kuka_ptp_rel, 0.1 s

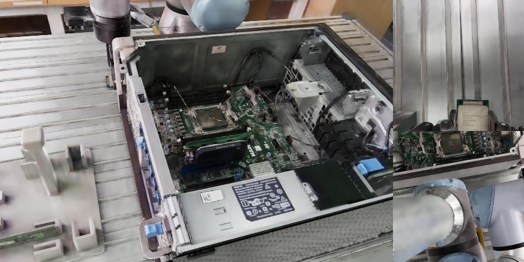R joints 3 -104 160 -148 -91 -174, 143 -209 13, 0 0 -100, -100 5 0, 46. Camera 764 -267 510, -62 28 -73, 30 95 11

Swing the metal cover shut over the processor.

PTP_REL {A1 0.00, A2 0.12, A3 0.02, A4 -0.19, A5 0.00, A6 -0.01}
GRIP(6.1)
